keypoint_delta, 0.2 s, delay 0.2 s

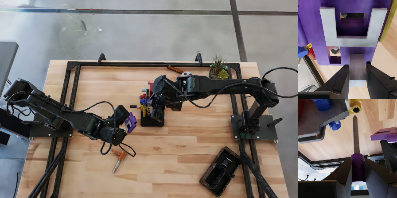R 4 797 344, -59 79 17, -26 1 -96, 11. L -119 902 301, 49 71 51, -57 70 -44, 14. Camera 1030, 0 91 41, 100 0 0

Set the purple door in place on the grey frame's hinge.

R500500500497500489503500511 L522507489523481504497500499
